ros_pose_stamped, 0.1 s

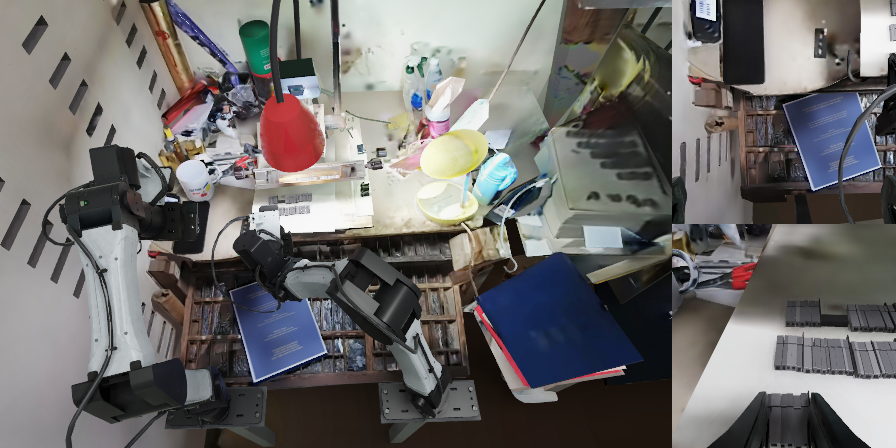R 391 121 14, 93 12 -36, 12 -99 -2, 21. L 278 277 198, 46 2 -89, 0 -100 -2, 98. Camera -152 -46 850, 54 1 -84, -2 -100 -2
right_pose: {position: {x: 0.3912, y: 0.1207, z: 0.0140}, orientation: {x: -0.823, y: -0.043, z: -0.565, w: 0.044}}
right_gripper: {position: 0.0210}
left_pose: {position: {x: 0.2779, y: 0.2774, z: 0.1983}, orientation: {x: -0.972, y: 0.000, z: -0.235, w: 0.010}}
left_gripper: {position: 0.0982}

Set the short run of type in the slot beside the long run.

right_pose: {position: {x: 0.3911, y: 0.1208, z: 0.0139}, orientation: {x: -0.823, y: -0.042, z: -0.565, w: 0.044}}
right_gripper: {position: 0.0156}
left_pose: {position: {x: 0.2778, y: 0.2773, z: 0.1983}, orientation: {x: -0.972, y: 0.000, z: -0.236, w: 0.010}}
